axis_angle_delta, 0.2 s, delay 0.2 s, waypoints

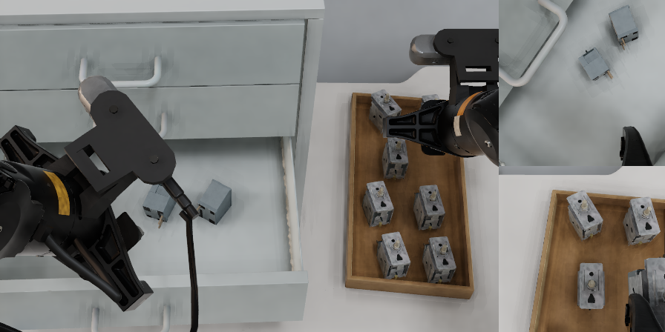R 534 -227 116, 61 1 -80, 0 -100 0, 26. L 342 96 236, 48 -26 -84, -75 -62 -24, 32. Camera -1 -3 765, 60 -1 -80, -1 -100 1

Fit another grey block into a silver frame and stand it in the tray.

right position: 0.1 -0.8 -0.9; rotation: -0.21 0.75 -0.63 2.5; gripper: 0.0
left position: 1.1 -0.7 -1.3; rotation: -0.40 0.22 0.89 8.7; gripper: 3.3
